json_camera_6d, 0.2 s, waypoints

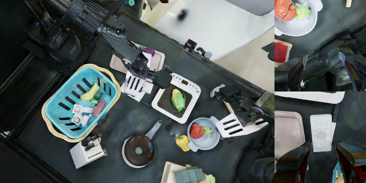R 7 -30 689, 13 31 94, -37 90 -24, 36. L 314 138 578, 19 48 86, 93 -35 -2, 60. Camera 757, 0 -27 -96
{"right": {"position": [0.007, -0.030, 0.689], "rotation": [0.921, 0.314, -0.229, -0.366, 0.898, -0.243], "gripper": 0.036}, "left": {"position": [0.314, 0.138, 0.578], "rotation": [-0.297, -0.805, 0.514, 0.935, -0.355, -0.015], "gripper": 0.060}}

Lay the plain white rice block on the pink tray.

{"right": {"position": [0.010, -0.095, 0.716], "rotation": [0.915, 0.333, -0.226, -0.384, 0.892, -0.239], "gripper": 0.021}, "left": {"position": [0.314, 0.138, 0.578], "rotation": [-0.297, -0.805, 0.514, 0.935, -0.354, -0.015], "gripper": 0.061}}
